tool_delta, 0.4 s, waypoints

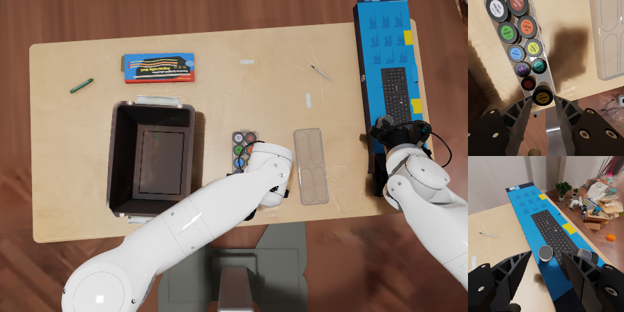R 429 769 148, 27 73 63, 92 0 -40, 54. L 59 783 -26, -3 99 -15, 96 -1 -27, 33. Camera 875, 1 100 9, 100 -1 0

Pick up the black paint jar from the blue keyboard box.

R500500500500500500499 L502499502501499500467
